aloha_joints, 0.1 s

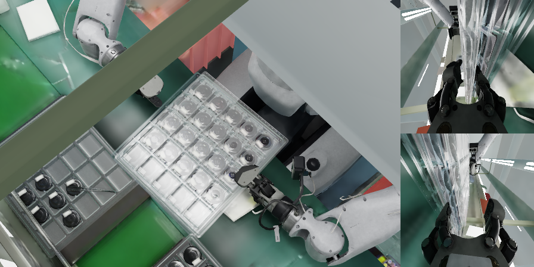R joints -61 -32 29 -76 -125 38 -70, 271 -161 102, -7 99 -7, -1 7 100, 81. L joints 89 -48 -61 -83 150 30 64, 252 128 79, 7 -99 -14, -1 14 -99, 24. Camera 515 257 1150, -23 -25 -94, -73 68 0
[1.550, -0.829, -1.072, -1.447, 2.611, 0.525, 1.109, 0.20, -1.073, -0.565, 0.502, -1.320, -2.186, 0.660, -1.228, 0.67]

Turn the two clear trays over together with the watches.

[1.567, -0.793, -1.082, -1.511, 2.625, 0.483, 1.080, 0.00, -1.079, -0.639, 0.504, -1.224, -2.118, 0.710, -1.309, 0.78]
